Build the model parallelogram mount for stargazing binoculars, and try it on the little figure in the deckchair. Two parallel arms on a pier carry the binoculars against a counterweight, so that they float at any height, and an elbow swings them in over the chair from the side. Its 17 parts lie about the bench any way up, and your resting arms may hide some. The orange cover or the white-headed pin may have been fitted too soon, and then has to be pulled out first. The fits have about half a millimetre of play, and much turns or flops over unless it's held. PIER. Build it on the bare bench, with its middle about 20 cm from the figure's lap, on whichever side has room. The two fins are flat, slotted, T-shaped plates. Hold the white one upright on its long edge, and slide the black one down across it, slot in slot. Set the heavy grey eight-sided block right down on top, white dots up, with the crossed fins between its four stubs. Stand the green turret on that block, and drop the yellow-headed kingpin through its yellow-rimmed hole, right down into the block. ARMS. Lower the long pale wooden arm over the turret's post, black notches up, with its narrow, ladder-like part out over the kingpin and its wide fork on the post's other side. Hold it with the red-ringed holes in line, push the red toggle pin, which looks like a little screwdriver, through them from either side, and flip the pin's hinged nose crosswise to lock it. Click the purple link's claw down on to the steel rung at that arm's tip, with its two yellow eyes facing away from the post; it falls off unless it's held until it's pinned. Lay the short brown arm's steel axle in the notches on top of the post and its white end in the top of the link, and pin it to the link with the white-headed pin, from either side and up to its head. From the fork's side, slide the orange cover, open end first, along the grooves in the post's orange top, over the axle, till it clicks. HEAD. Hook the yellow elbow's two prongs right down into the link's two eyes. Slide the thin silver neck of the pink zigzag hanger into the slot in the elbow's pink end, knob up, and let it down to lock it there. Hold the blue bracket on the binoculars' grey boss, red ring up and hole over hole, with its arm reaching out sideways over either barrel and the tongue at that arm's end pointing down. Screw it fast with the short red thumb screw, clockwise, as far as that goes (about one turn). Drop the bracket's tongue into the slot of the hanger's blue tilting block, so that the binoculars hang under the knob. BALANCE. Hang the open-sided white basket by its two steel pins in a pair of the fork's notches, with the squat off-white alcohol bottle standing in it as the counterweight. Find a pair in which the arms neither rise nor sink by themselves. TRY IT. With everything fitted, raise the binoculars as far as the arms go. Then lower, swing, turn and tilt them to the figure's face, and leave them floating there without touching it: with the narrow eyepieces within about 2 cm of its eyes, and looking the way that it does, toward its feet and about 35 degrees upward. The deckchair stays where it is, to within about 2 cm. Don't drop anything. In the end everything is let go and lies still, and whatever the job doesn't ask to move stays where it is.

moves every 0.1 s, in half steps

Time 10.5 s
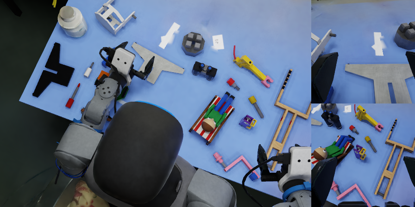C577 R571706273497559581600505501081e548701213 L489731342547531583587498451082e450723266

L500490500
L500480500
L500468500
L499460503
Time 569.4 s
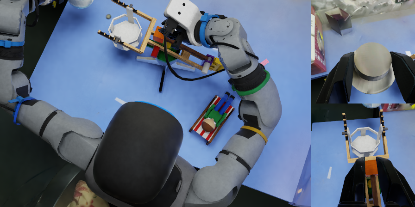C577 R503686338428559537545500589013e553674287 L452683371552548570581498441042e425674300

L507450502495506504490
L509452501495506504490
L512456498493508504490
L520448495496510506490
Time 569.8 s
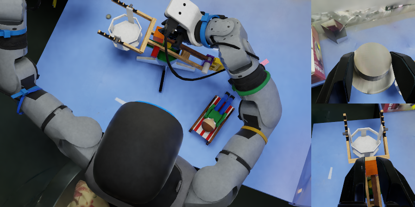C577 R503686338428559537545500589013e553674287 L456671370557548566576498435042e430668305

L525442493496512506490
L532450487496516506490
L534460482496518506490
L540482474496520506490
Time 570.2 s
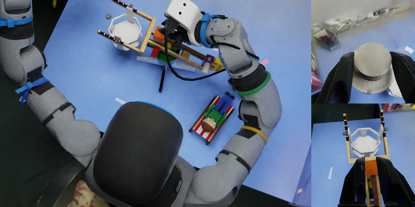C577 R503686338428559537545500589013e553674287 L462661368564549559569499427042e435662308

L548490467497522503490
L553510457499524503490
L560522448502526499490
L564534440504530499490
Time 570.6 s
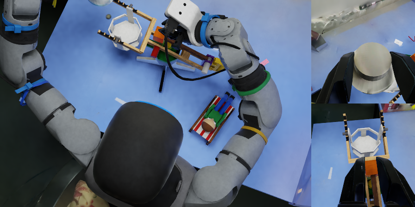C577 R503686338428559537545500589013e553674287 L470666361569553549559498420042e434665308

L570528432507532496490
L561518439508528493490
L551510446508524493490
L536498462510516492490e485508488
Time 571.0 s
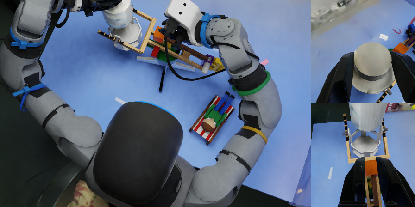C577 R503686338428559537545500589013e553674287 L479674352575553539547497412042e431671307

L527496474509512495490e487502487
L516488486506508494490
L513490494504506494490
L504488501
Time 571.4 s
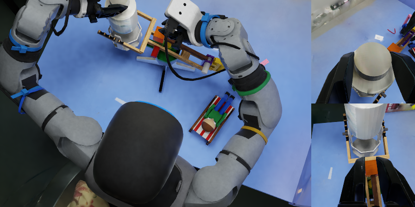C577 R503686338428559537545500589013e553674287 L482674349577552536543498410042e429672305

L503488501
L501486502
L501486502
L500490500
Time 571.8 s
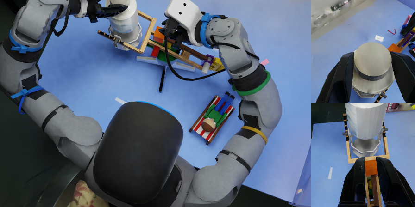C577 R503686338428559537545500589013e553674287 L482674349578551537543499410042e429672305

L500492500
L500496500
hold
hold
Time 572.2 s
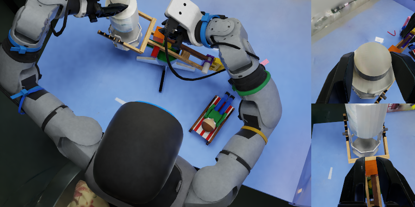C577 R503686338428559537545500589013e553674287 L482673349578550537543500410042e429672305

hold
L496504501
L494506502499500498490
L494508502
L496504499502502495490
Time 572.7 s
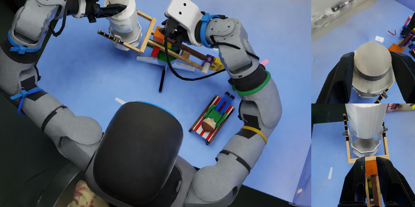C577 R503686338428559537545500589013e553674287 L481674349579550537543499410042e428672304

hold
hold
L502494499
hold
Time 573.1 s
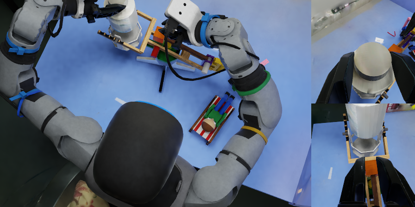C577 R503686338428559537545500589013e553674287 L481674349580548537543499410042e428673304

hold
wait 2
L500506500499500503490
L501512497499498504490
L503518497500498506490
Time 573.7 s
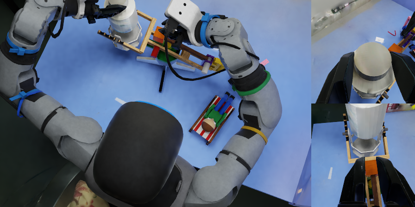C577 R503686338428559537545500589013e553674287 L481675349579549537543500410042e427673304

L503520497501500508490
L506512498
L506512498502500506490
L506518500502500506490
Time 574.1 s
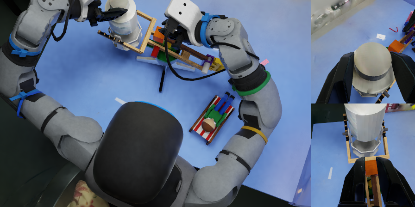C577 R503686338428559537545500589013e553674287 L481677349577551538543503410042e427674303

L506518498500500506490
L506516498502500506490
L506514500502500506490
L506514498
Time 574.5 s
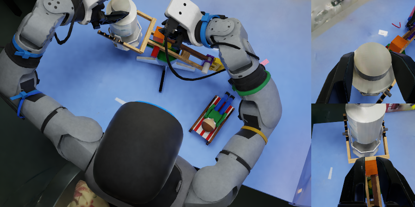C577 R503686338428559537545500589013e553674287 L482680349575554539543505410042e427674303

L506514498502500506490
L506518498503500508490
L506514498502500506490
L504516501
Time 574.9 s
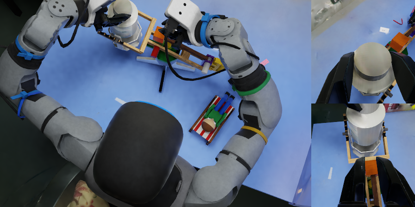C577 R503686338428559537545500589013e553674287 L483682348573556539542508410042e427675304

L503518501499500503490
L504514499
L504512501
L503512501
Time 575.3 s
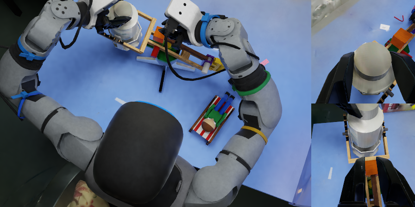C577 R503686338428559537545500589013e553674287 L483685348572557539542508410042e427676303

L503512501
L506508500
L512506498
L509504497
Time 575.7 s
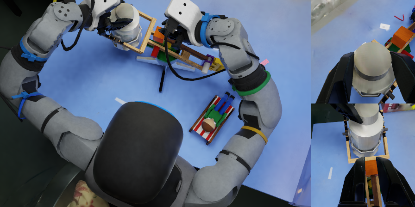C577 R503686338428559537545500589013e553674287 L484687348572557539542508410042e427678303

L502508499499500496490
L494510502497500492490
L497506503499500490490
L498500505501500489490
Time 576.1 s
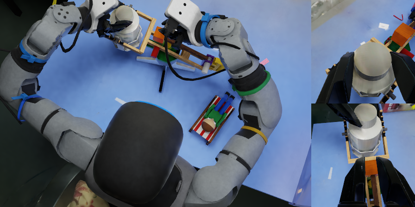C577 R503686338428559537545500589013e553674287 L483690348574556538542506410042e426680302

L496502506498500488490
L494504506498500488490
L494504506498500488490
L494504506499500490490e492508488
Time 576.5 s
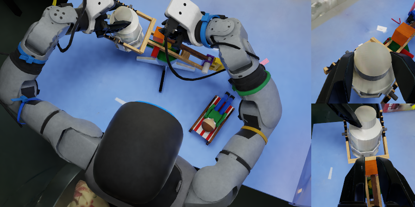C577 R503686338428559537545500589013e553674287 L482692348577552537542501409042e425682301

L493502504499500490490e492504490
L495504504499500492490
L499504503502500493490
L501504502
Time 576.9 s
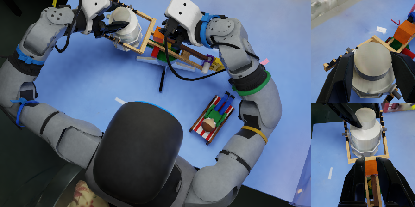C577 R503686338428559537545500589013e553674287 L481693349579550536543498410042e424683299

L501508502
L501510502
L501508502
L501506502
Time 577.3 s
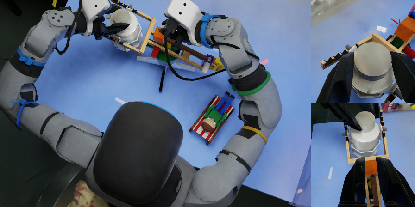C577 R503686338428559537545500589013e553674287 L481695349579549537543498410042e424684298

L503506501
L503508501
L503508501
L501504502
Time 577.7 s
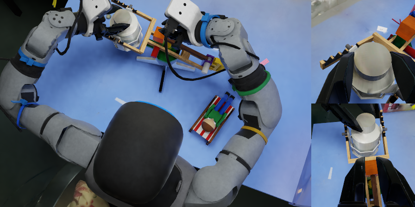C577 R503686338428559537545500589013e553674287 L481696349579549537543499410042e424685298

hold
hold
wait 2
L498508501
L496514501
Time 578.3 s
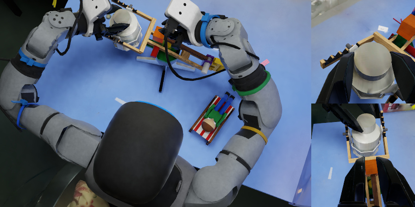C577 R503686338428559537545500589013e553674287 L481697350579549538543499410042e424686298

L492522503499502498490
L492526503
L492530503
L492538503
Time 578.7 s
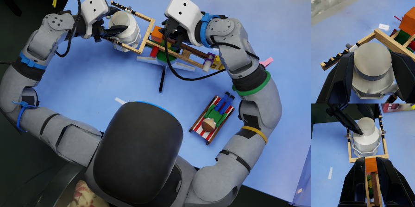C577 R503686338428559537545500589013e553674287 L480701350580547537542499409042e423688297

L494536502
L496534501
L497528499
L499524498
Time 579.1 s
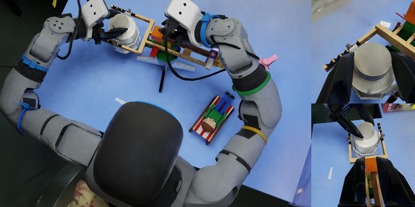C577 R503686338428559537545500589013e553674287 L479705351580547537542500409042e423690296

L499518498
L499514498
L499510498
L499510498
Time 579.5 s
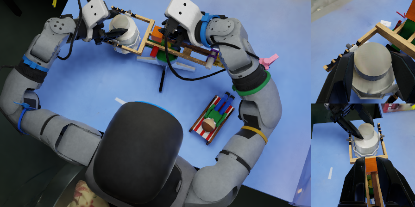C577 R503686338428559537545500589013e553674287 L479706351580547537542500409042e423691296

L499510498
L499506498
L499504498
hold
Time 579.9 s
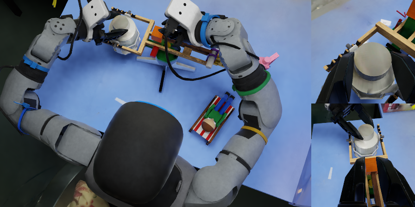C577 R503686338428559537545500589013e553674287 L479707351580548537542499409042e424691296

hold
hold
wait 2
L500500500500500500538
L500500500500500500538
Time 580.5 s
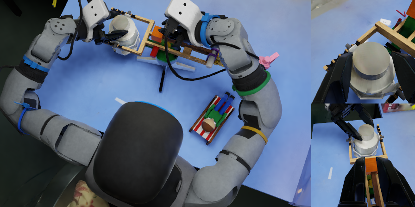C577 R503686338428559537545500589013e553674287 L479707350580548537542499409056e424691296

L500500500500500500533
L498500501500500500513
hold
hold
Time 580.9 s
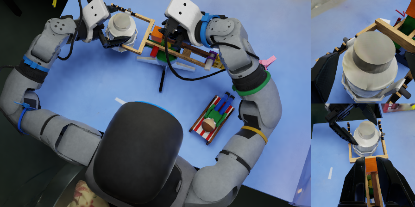C577 R503686338428559537545500589013e553674287 L479707350580548536542498409079e424691296

hold
hold
hold
hold
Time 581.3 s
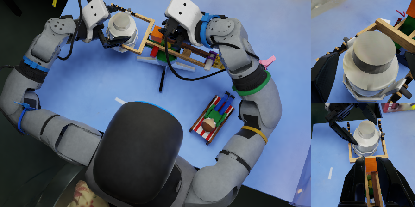C577 R503686338428559537545500589013e553674287 L479707350580548536542498409079e423691295

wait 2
L495496498
L490492495
L482484491
L479478488
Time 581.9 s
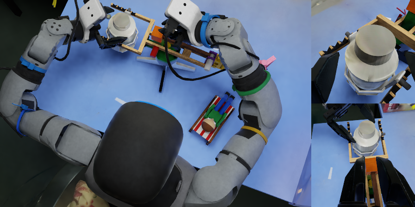C577 R503686338428559537545500589013e553674287 L476707349579549536543498410079e422690294

L482478489
L487478492
L494484496
L499488498
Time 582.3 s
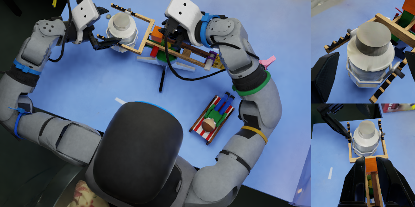C577 R503686338428559537545500589013e553674287 L474705348579549537543498410079e421689292

L504492499
L504494499
L504494499
L504494499
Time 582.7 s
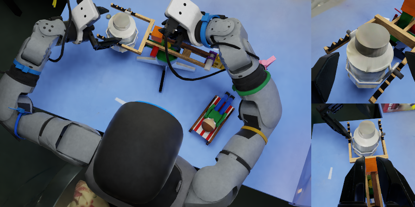C577 R503686338428559537545500589013e553674287 L474705348580548536542498409079e421689292

L502496499
hold
hold
hold
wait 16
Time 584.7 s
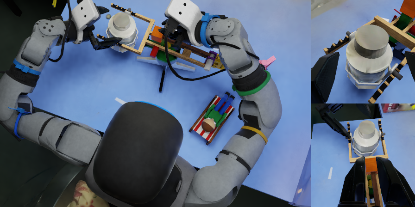C577 R503686338428559537545500589013e553674286 L474704348580548536542498409079e421689292

R508504493501504497524 L490496497
R516508484504506494524 L482490491
R532516464506510487514 L485484486501502497500
R542520450509514482500 L494476481
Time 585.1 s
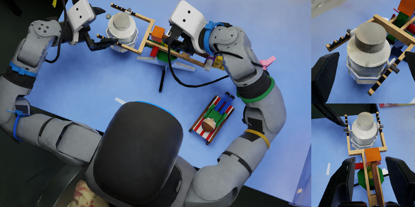C577 R507688334433561541550496587037e557676284 L472703347580548536542499409079e420688290

R554526435511518475500 L513468470503506490500
R558526429512520473500 L529464461503510484500
R558526434512518473500 L550450447504516475500
R554524441511518475500e531512455 L561442437504518473500
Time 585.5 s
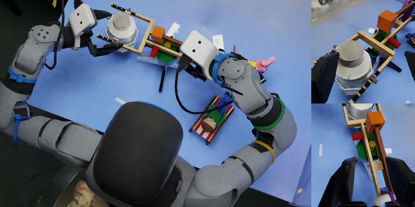C577 R518693323448567553558483580037e563681276 L478695340587538532536497407079e420690289

R558528446512518473500e534504446 L569446430503520472500
R559534444510518473500 L570454432504520473500
R565548444511520471500 L570478432502518474500
R572554446512522468500 L570496434502518474500
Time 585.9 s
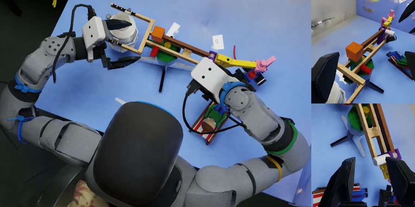C577 R530700314467571562564468570037e569682264 L490687329595522524525497403079e422695289

R570552457512522468500e525504400 L572524431501520472500
R562544470514520472500e518492405 L572538433502520474500
R550538485514516478500 L568558439504518475500
R542536492513512483500 L566572439504518480500
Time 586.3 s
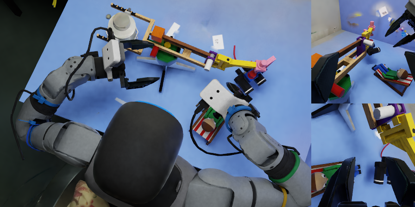C577 R541709307487572569565454560037e572682248 L501693319599505514514494401079e427707284

R548536498514514480500 L564584440504518480500
R556544498513516476500 L563590436506520481500
R556554498513516476500 L561594439506518481500
R564560495514518474500 L560594435506520481500
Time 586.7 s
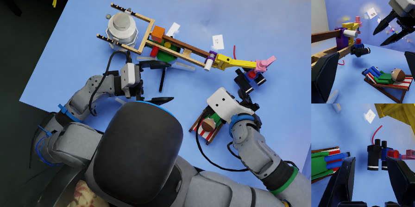C577 R550718306503568574564442550037e572680239 L511708311599492506506496400079e435717275

R564554495512518475500 L553580439505518484500
R558546495511516475500 L546568444502518487500
R539534497507510483500 L535548454501514491500
R528528495504508488500e499502498 L527532461499512492500
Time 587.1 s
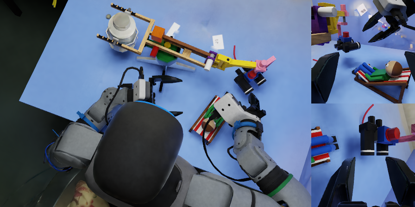C577 R559725306518562577561432541037e571683236 L517719305599486500500498400079e442721270

R515516495502504493500e500496500 L517514471500508494500
R504512494 L513502476500506494500
R500508494 L510496480499506496500
R500506494 L510496480499506496500
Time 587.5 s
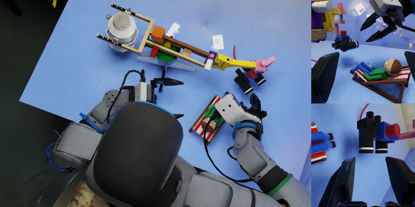C577 R560726306519560577560430540037e571682236 L517721304599485499499499400079e443721270

R500506494 L510496480497506497500
R500506494 L510496480497506497500
R501506496 L507496485
R501504496 L505498490
